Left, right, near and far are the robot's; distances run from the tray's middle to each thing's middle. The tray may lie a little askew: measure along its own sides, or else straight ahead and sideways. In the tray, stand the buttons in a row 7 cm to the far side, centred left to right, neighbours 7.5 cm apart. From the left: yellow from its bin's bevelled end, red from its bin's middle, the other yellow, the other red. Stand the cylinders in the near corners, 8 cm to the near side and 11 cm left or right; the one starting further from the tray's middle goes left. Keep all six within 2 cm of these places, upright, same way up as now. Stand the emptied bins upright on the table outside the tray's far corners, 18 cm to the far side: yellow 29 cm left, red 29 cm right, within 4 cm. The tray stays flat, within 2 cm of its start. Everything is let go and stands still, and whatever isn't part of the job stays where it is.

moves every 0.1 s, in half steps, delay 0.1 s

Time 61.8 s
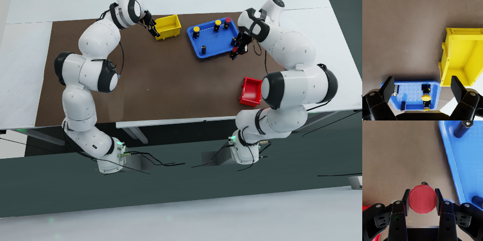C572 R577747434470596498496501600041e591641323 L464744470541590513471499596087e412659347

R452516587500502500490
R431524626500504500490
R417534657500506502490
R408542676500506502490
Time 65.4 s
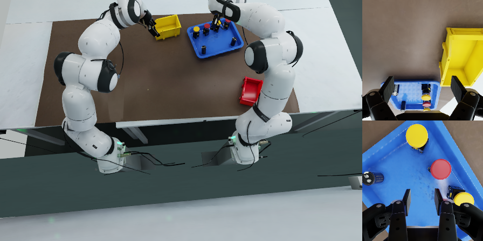C572 R550754484485599504533501594040e588660367 L464743469541590513471500596087e412659347

R598494286476588462500
R596496294470590464500
R593496302464590468500
R591496310460590471500
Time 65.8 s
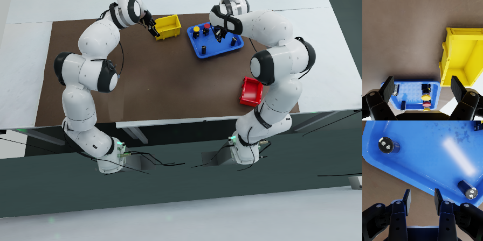C572 R562752458504600494572501569040e588649351 L464743469541590513471500596087e412659347

R591496314458590475500
R591496312455590481500
R587494305455590487500
R580492299456586497500
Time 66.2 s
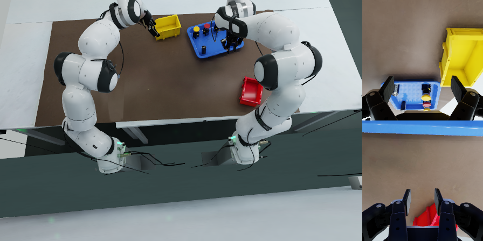C572 R576752435511595470596498529040e590646344 L463743469541590513471500596087e412659347

R574490294460582505500
R565496302465570512500
R555502307473560514500
R535520336481544513500
